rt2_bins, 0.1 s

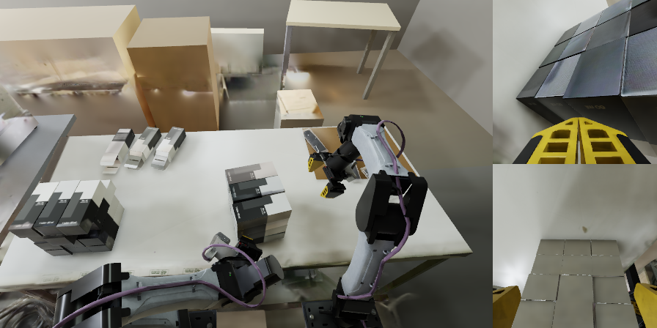R 354 -221 179, -1 42 -91, -99 -15 -5, 93. L 195 33 118, 87 -7 -50, 41 -48 78, 0. Camera -95 42 810, 65 -4 -76, -7 -100 -1

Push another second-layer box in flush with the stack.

0 128 128 128 128 128 128 1 130 128 129 128 127 128 255
